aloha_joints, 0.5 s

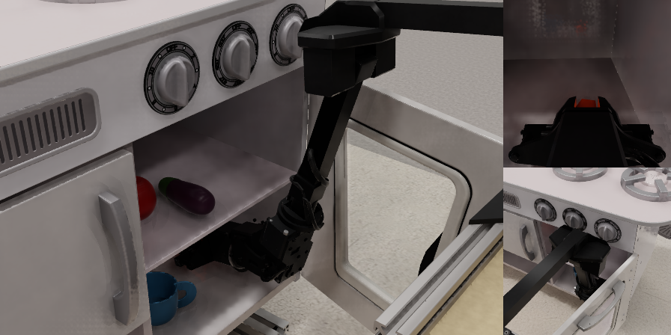R joints -2 100 -22 3 -60 -4, 460 -8 26, 96 -6 -26, -6 -100 0, 23. Camera -29 448 510, 56 -66 -49, -76 -65 0
[-0.029, 1.740, -0.386, 0.048, -1.048, -0.064, 0.41]

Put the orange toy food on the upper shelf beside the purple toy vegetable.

[-0.027, 1.743, -0.401, 0.050, -1.071, -0.067, 0.30]
